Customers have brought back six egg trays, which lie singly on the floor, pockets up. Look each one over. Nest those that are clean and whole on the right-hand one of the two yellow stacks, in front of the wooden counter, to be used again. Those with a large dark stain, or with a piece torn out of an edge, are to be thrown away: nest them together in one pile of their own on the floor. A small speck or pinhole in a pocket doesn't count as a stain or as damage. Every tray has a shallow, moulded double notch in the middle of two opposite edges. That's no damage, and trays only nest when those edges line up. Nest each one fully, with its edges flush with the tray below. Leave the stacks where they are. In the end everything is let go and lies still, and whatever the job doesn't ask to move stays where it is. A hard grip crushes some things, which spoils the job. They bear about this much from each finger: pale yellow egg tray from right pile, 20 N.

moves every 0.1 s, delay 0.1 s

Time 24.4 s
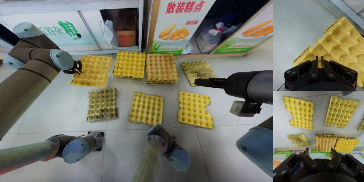C571 R575581290503586551400500505087 L383629332500600500576500565014

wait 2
L511499508
L540496527
L585493551
L631493565
L597496544
L618499537
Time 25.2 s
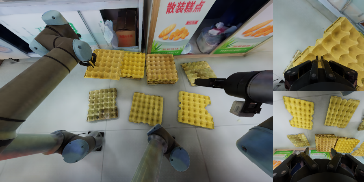C571 R575581290503586551400500505087 L420626351500600500576500564014

L645502528
L632502524
L627506506
L629508494
L616507493
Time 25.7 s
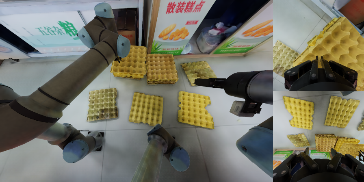C571 R575581290503586551400500505087 L483628358500600500576500564014

L585509487
L554506489
L547504490
L510501497
L501500499
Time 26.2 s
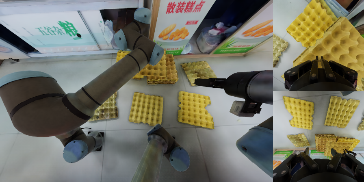C571 R575581290503586551400500505087 L502630354500600500576500565014

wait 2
L509501501
L530504505500498500490
L557509508500496500490
L576515508500494500490
L581519503500494500490
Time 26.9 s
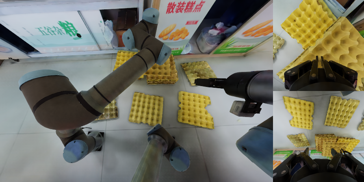C571 R575581290503586551400500505087 L519632357500600500574500568014

L571521499500494500490
L549515497500496500490
L522508498
L506503499
hold
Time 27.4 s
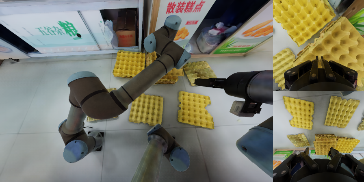C571 R575581290503586551400500505087 L539638356500600500570500572014

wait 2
L500503500
L500507501
L499512500
L500513500
L499515500
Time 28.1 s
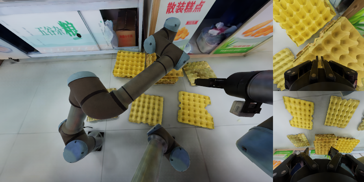C571 R575581290503586551400500505087 L539642356500600500570500572014

L500512501
L499513500
L499513500
L499509500
L500506500
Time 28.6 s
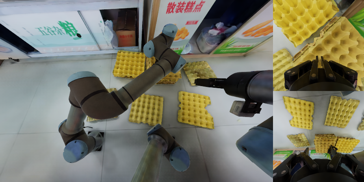C571 R575581290503586551400500505087 L539648356500600500570500572014

L499506500
L499507500
L499507500
L499507500499500501531
L499508500499500501531
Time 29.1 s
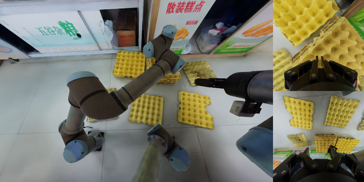C571 R575581290503586551400500505087 L539649356501600500570499572018

L499508500499500501531
L499503500500500500522
L500496500500500500509
L499491500
L500484500
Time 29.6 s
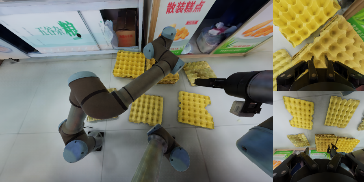C571 R575581290503586551400500505087 L539648356500600499570500572044

L499486499
L500484500
L500485500
L500488500
L499496500
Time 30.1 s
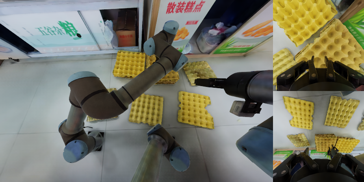C571 R575581290503586551400500505087 L539643356500600500570500572044

hold
hold
hold
L491496505500499500500
L465489519500495500500
L426479537500489500500
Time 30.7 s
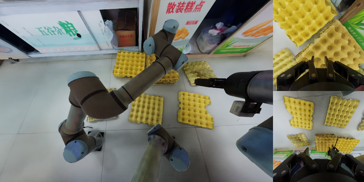C571 R575581290503586551400500505087 L531641360500600499567500574044

L385470550500483500500
L350463553500478500500
L394474533500485500500
L377472526500483500500
L349467518500479500500
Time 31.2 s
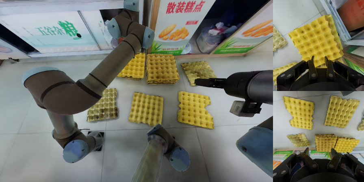C571 R575581290503586551400500505087 L486629377501600500549500587044

L364471515500481500500
L362470498500480500500
L345470482500477500500
L361474482500479500500
L372476468500480500500
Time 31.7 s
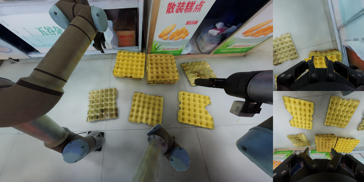C571 R575581290503586551400500505087 L412614376501600500514500599044

L369477452499479500500
L383480455499481500500
L403482450500483500500
L409485443500483500500
L390482425500479500500
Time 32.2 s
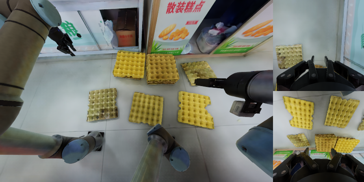C571 R575581290503586551400500505087 L359605352501600500482500598044

L423487439500485500500
L454493460500491500500
L481498482500496500500
L496500495
hold
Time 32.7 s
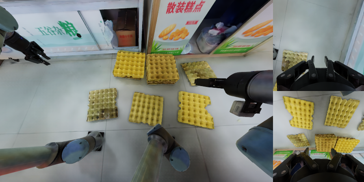C571 R575581290503586551400500505087 L343602338501600500471500596044

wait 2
R502499501
R508498506499501501500
R517496513498503502500
R527496521496504503500
R536496528495505503500
R545499535494506504500
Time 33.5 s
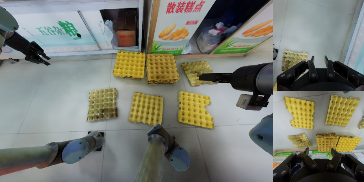C571 R583580296502588547400498509087 L343602338501600500471500596044

R553503542493508504500
R559509549492509505500
R564517555491509505500
R568527560490510505500
R570538563490510504500
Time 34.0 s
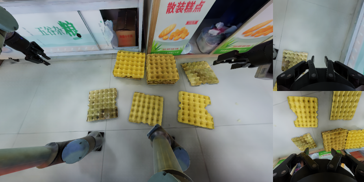C571 R613587322501594534403492525087 L343602338501600500471500596044

R570549566490510504500
R568560566490510504500
R565570565490510504500
R560579561490510503500
R554586557490510502500
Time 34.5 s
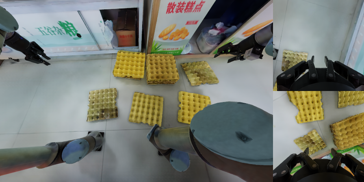C571 R641612348499598520408491539087 L343602338501600500471500596044

R547590552490510501500
R540590546491509501500
R533589538491507501500
R527583532492506501500
R521574525493506500500
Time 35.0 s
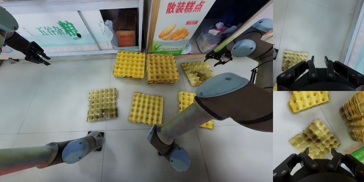C571 R659652368499600506414497552087 L343602338501600500471500596044

R515562519495505500500
R510547513496504500500
R505529508
R502513503
R500504501
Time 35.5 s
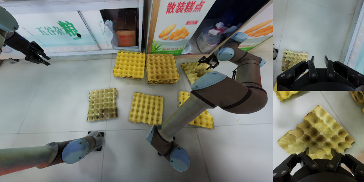C571 R663671373499600500417499556087 L343602338501600500471500596044

hold
hold
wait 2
R499506499500500500460
R498510499500500500460
R497514498500500500460
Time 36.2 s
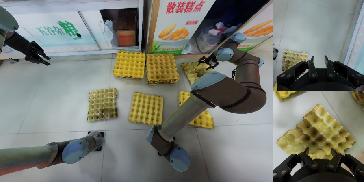C571 R663673373499600500417499556062 L343602338501600500471500596044

R497513499500500500474
R497513499500500500489
R498511500
R499511500
R500511499
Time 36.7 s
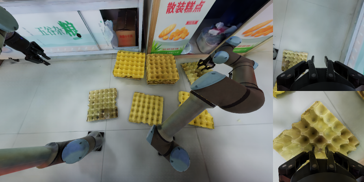C571 R662678373500600501417499556043 L343602338501600500471500596044

R500508499500500500460
R500505499500500500460
R500503499500500500460
R500502499500500500473
R500501499499500500486
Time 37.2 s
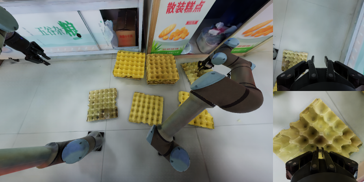C571 R662680373500600501417499556013 L343602338501600500471500596044

R500501499499500500486
R500496499499500500486
R499490500
R499484500
R500480501
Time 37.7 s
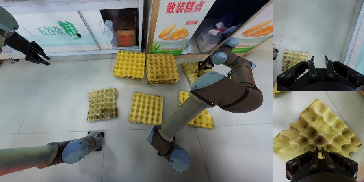C571 R662678373500600500417500556013 L343602338501600500471500596044

R500480500
R500481500
R500486500
R501492501
R501497500
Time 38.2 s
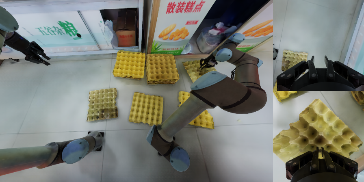C571 R662672373500600500417500556013 L343602338501600500471500596044

R501497500
R500499500
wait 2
R501498498500501500490
R503495492500505500490
R505492482501510500490
R509488472501515500490
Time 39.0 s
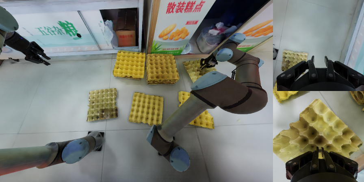C571 R663671371500600500420500561013 L343602338501600500471500596044

R510485463501519500490
R511483456500523500490
R509482447500527500490
R507482441500531500490
R503482434500534500490
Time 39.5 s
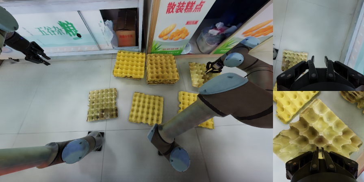C571 R667664350500600500448500585013 L343602338501600500471500596044

R499483430500535500490
R494485426500536500490
R489488424500538500490
R484492424500539500490
R479495425500538500490
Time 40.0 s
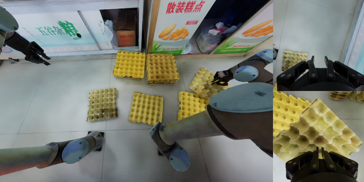C571 R663658317500600500504500600013 L343602338501600500471500596044

R475498427500537499490
R471501430500536499490
R469504435500535499490
R467506441501533500490
R467508447501530500490
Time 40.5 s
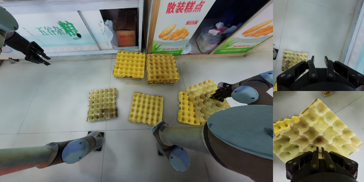C571 R649660284500600500560500580013 L343602338501600500471500596044

R469509454500527500490
R472509462500523500490
R477508470500519500490
R482506478500514500490
R489504487500508500490
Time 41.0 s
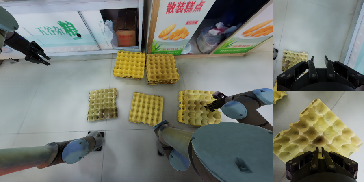C571 R638663269500600500582500557013 L343602338501600500471500596044

R495501494500503500490
R499500498
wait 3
R499503500
R499507501
R499512501
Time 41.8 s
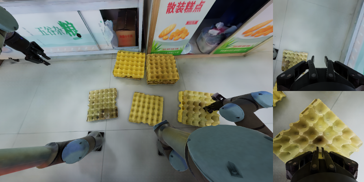C571 R637664268500600500583500556013 L343602338501600500471500596044

R499515501
R499516500
R499516500
R499515500
R499514500
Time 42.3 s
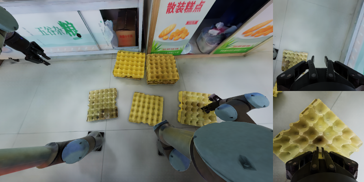C571 R637671268500600500583500556013 L343602338501600500471500596044

R499510500
R499509500
R499508500
R499507500
R499505500
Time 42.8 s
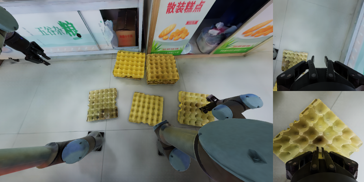C571 R637674268500600500583500556013 L343602338501600500471500596044

R499503500500501500530
R499504500500501500530
R499502500500501500530
R499502500500500500521
R499496500500500500508
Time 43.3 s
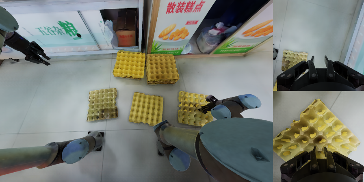C571 R637675268501600500583499555043 L343602338501600500471500596044

R499491500
R500486500
R500485500
R500485500
R500486500
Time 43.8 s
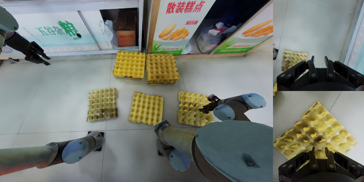C571 R637670268501600500583500555043 L343602338501600500471500596044

R501491501
R501496501
hold
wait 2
R494500503500498500500
R480500511500492500500
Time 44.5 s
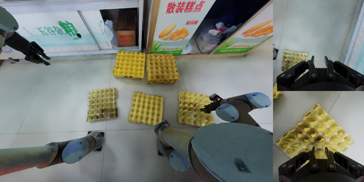C571 R637668268501600500583499556043 L343602338501600500471500596044

R458499522500483500500
R435498531500475500500
R415498533500468500500
R400499530500462500500
R389501521500457500500
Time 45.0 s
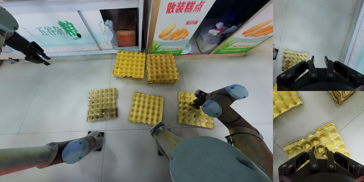C571 R607667281501600500555499583043 L343602338501600500471500596044

R382502510500455500500
R380503497500454500500
R385504484500454500500
R394505473500455500500
R408506465500459500500
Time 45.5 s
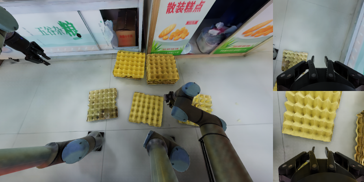C571 R551669278500600501480499598043 L343602338501600500471500596044

R423506461500463500500
R439506463500469500500
R457505469500476500500
R474504480500485500500
R489502490500493500500
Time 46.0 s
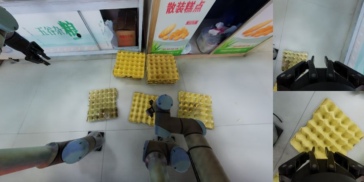C571 R529671265500600501444499583043 L343602338501600500471500596044

R497501497
hold
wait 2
R501505499
R501510498
R501510498
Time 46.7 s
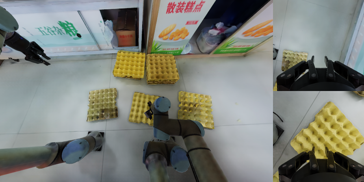C571 R528673264500600501443499582043 L343602338501600500471500596044

R500509498
R501509498
R501509498
R501509499
R500508500
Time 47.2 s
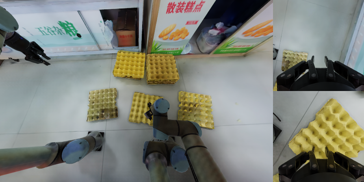C571 R528676263500600501443499582043 L343602338501600500471500596044

R500507499
R500506499
R500507499
R500507500
R500505500
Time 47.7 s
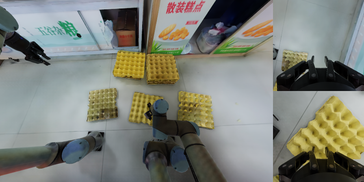C571 R528679263500600501443499582043 L343602338501600500471500596044

R500503500
R500502500499500500470
R500501500499500500470
R500500500500500500471
R500500500500500500487
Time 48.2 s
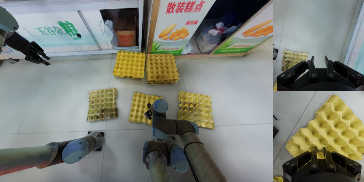C571 R528680263500600500443499582014 L343602338501600500471500596044

hold
hold
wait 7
R500495500
R500490500
R500486501
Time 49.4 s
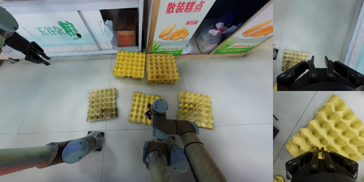C571 R528679263500600500443500582014 L343602338501600500471500596044

R500486501
R500491501
R500495500
hold
hold
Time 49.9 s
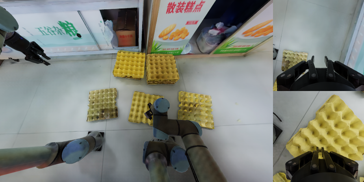C571 R528675263500600500443500582014 L343602338501600500471500596044

hold
hold
R498493504501502500500
R490474513500506500500
R479449523500511500500
R469428526500515500500
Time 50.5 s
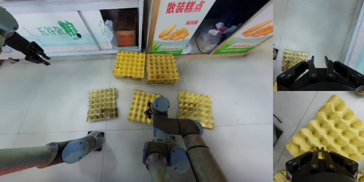C571 R525667267500600500448500585014 L343602338501600500471500596044

R466421521500516500500
R468426512500514500500
R477448505500509500500
R489475500500504500500
R497494500
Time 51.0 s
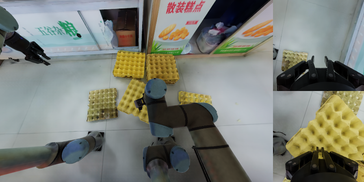C571 R513639273500600500464500593014 L343602338501600500471500596044

hold
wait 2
R501498506500503500500
R504493522500509500500
R509486545500518500500
R515482568500526500500
